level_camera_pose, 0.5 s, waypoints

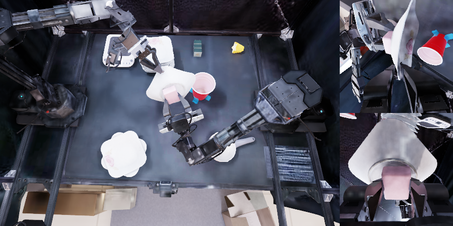R 2 608 284, -31 -4 95, -93 21 -29, 35. L -39 538 350, 57 63 -52, -2 65 76, 7. Camera 805, -1 94 35, 100 1 0
R501652321469496595407521471035 L490634337557563448498565576007

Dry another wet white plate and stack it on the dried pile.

R511649325470496595406521472000 L490634337557563447499565576000
